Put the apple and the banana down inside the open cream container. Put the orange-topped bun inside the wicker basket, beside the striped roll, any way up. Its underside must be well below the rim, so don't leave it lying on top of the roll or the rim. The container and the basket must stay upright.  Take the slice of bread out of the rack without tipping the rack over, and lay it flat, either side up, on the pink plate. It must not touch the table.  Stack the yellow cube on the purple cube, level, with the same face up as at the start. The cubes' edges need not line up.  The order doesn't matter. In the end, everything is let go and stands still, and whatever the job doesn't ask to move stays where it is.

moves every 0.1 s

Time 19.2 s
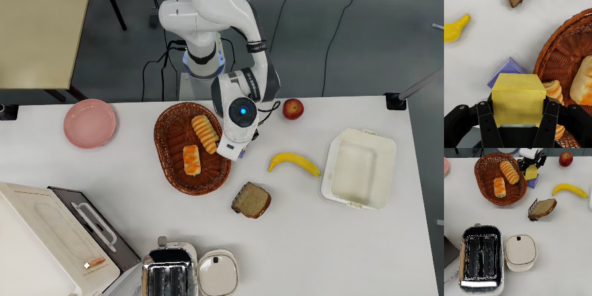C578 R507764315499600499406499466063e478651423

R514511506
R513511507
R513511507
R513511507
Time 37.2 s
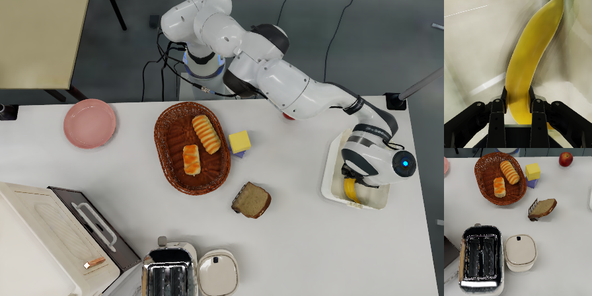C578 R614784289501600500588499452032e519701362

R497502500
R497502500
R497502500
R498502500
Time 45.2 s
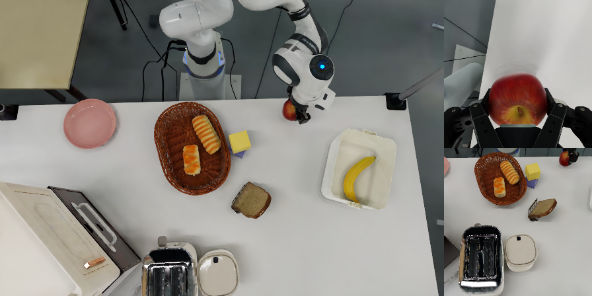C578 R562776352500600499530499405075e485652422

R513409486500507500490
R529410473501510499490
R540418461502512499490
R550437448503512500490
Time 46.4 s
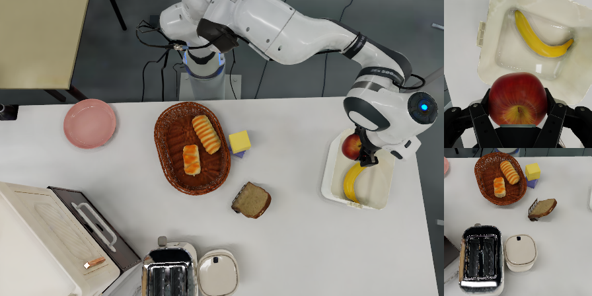C578 R602740307502600498502498400075e503670380

R524512482503505502490
R513507493502503502490
R505499499
R501494502
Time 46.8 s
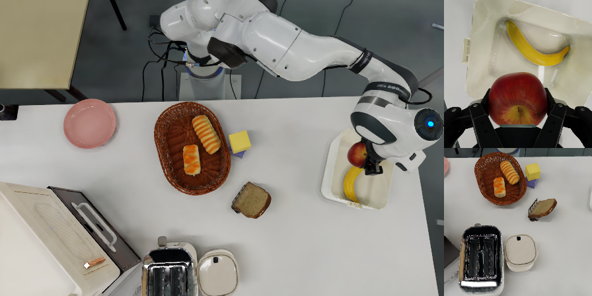C578 R607744303502600500498500400075e508677374

R499492503
R499493504
R498495504501499503490
R499497503
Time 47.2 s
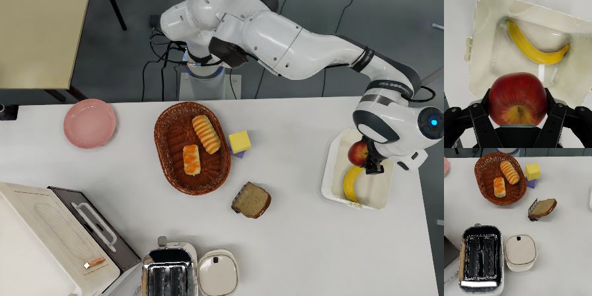C578 R606742303501600500498500400075e509677374

R500498501
hold
hold
hold
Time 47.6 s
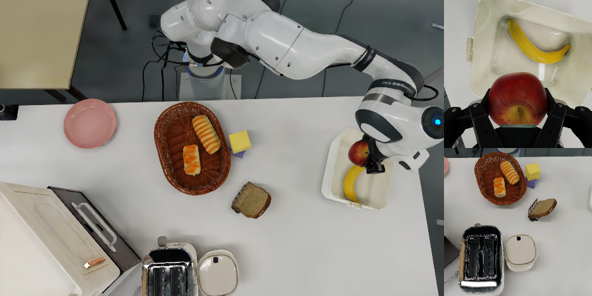C578 R607742303500600500498500400075e510678374

hold
hold
hold
hold
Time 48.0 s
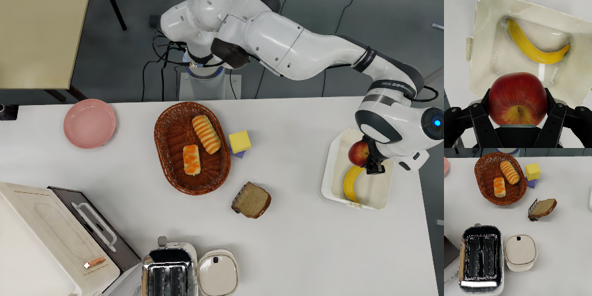C578 R607742303500600500499500400075e510678374

R500508501
R500515501
R500536501
R500554501
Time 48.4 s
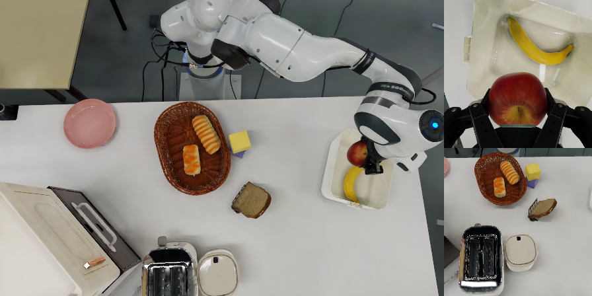C578 R607745303499600501499501400075e510679374

R500569500
R498576500
R497569500
R496559500498502499490
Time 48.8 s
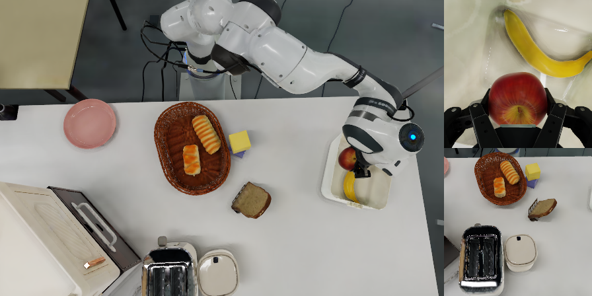C578 R607768303499600502501502400075e511682371

R497544501498502499490
R498532501497503499490
R498523501498503499490
R498519500498503498490
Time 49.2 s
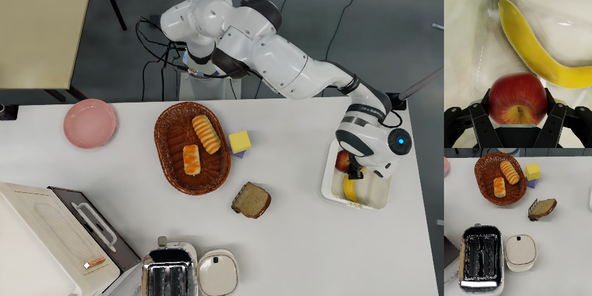C578 R607778303499600502501502400075e511684369

R499512500498502498490
R499508500498502498490
R499504500498502499490
R499503500498502499490
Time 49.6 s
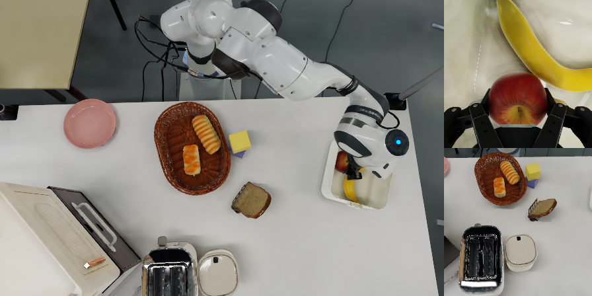C578 R607780303499600502501502400075e511684369

R499503500498502499490
R499503500498502499490
R498503501498502499490
R497503502
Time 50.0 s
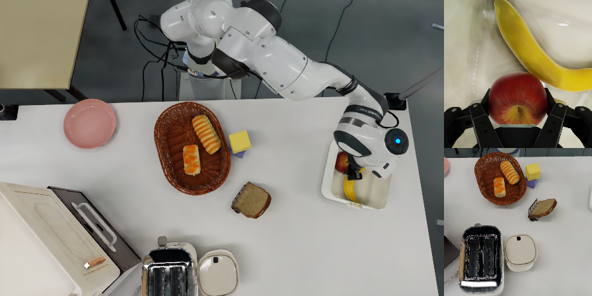C578 R607780303500600500500500400075e511684369

R497503503
R497503503
R497503503
R497503503
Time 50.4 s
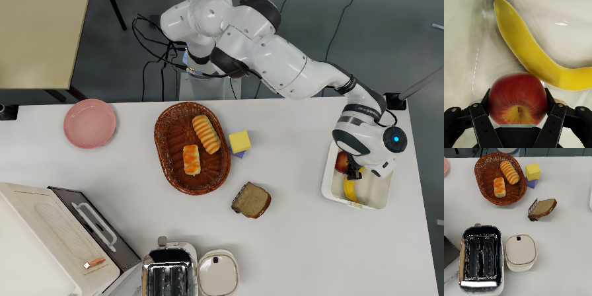C578 R607780303501600499499499400075e510683369

R497503503
R497503503
R497503503501500501515
R497503503501500501515
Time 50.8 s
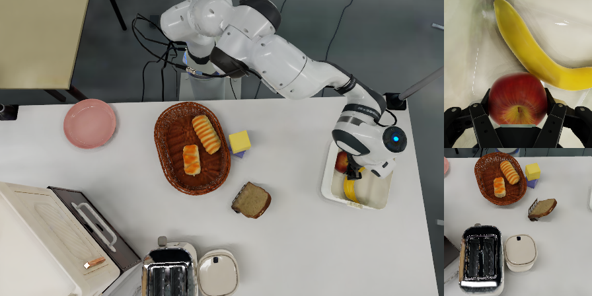C578 R607780303501600499499499400075e510683369

R497502503501500501515
R498501502501500501509
R501491500
R502483499
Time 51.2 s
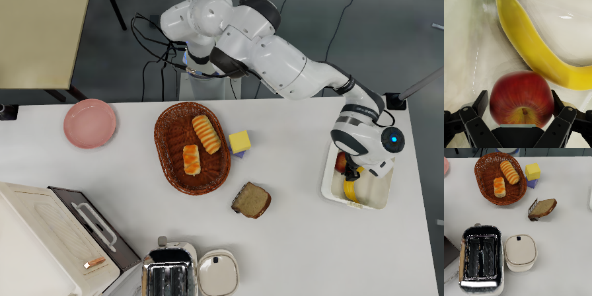C578 R606782304499600500499500400089e510683369

R502464498
R502448499
R499426499502497502500
R498412501504494503500
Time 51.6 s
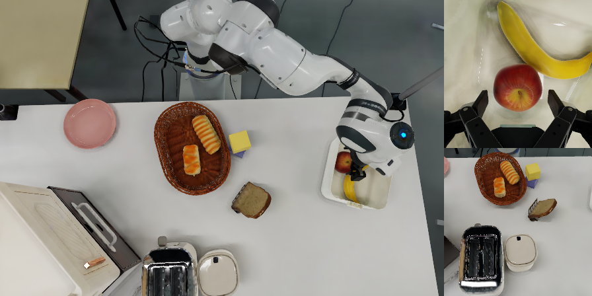C578 R606769303499600498499498400089e509681371

R489408496508485507491
R483413492511479509491
R488440493510482506492
R479461482508477505494
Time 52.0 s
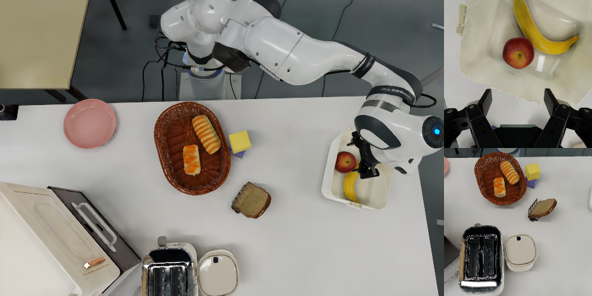C578 R598743301489599502514504401080e511681372

R466476472505470506494
R448491461505466511489
R436499456506465514494
R429509455508467517490
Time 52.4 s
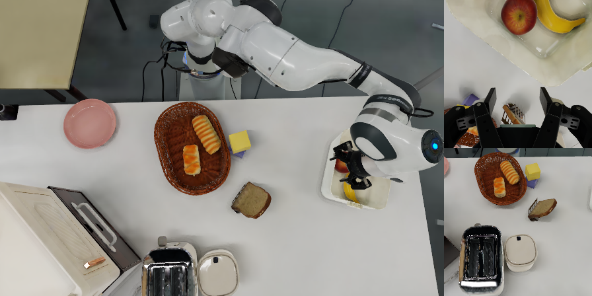C578 R582740289477597500543510410069e511684369

R428516455509469518495
R428519456510471519491
R429519457511473520495
R433517460512476518492
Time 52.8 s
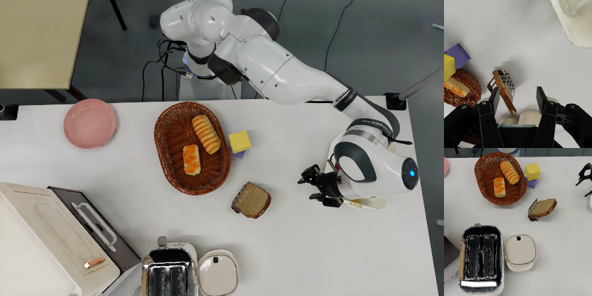C578 R558746274457590497562527426059e509688365

R437516463512479517500
R448513469511484513494
R456510475510488510500
R471506483508492506500
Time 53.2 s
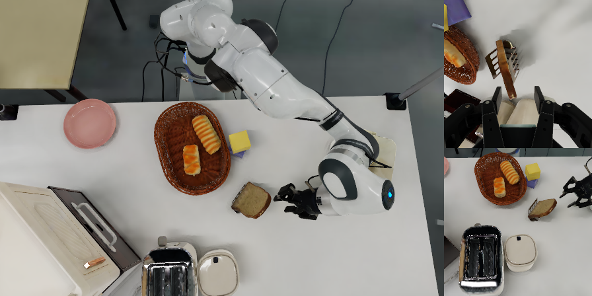C578 R540752264445583496567542438053e508692361

R481502489507494504500
R492499496505496502500
R499498499504497501500
R502497502504498500500
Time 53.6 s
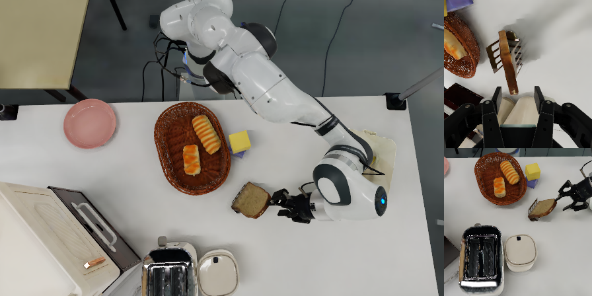C578 R536753261443582496568545441053e507693360

R502497502503498500500
R503497502503499500500
R503497502503499500500
R503498502
